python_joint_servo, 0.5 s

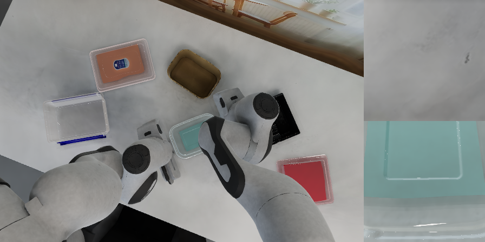R joints -14 42 23 -113 -8 144 -79, 562 -110 14, -16 17 -97, 71 71 1, 22. L joints -10 30 -15 -148 -13 190 -100, 416 30 14, 17 -17 -97, 71 71 1, 24. Camera 438 -14 973, 8 4 -100, 40 -92 0
right.servo_j([-0.253, 0.734, 0.409, -1.978, -0.143, 2.514, -1.371])
right.gripper.move(0.022)
left.servo_j([-0.172, 0.516, -0.263, -2.587, -0.220, 3.318, -1.737])
left.gripper.move(0.024)

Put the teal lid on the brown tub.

right.servo_j([-0.257, 0.733, 0.414, -1.988, -0.137, 2.513, -1.373])
right.gripper.move(0.023)
left.servo_j([-0.188, 0.522, -0.247, -2.579, -0.219, 3.316, -1.726])
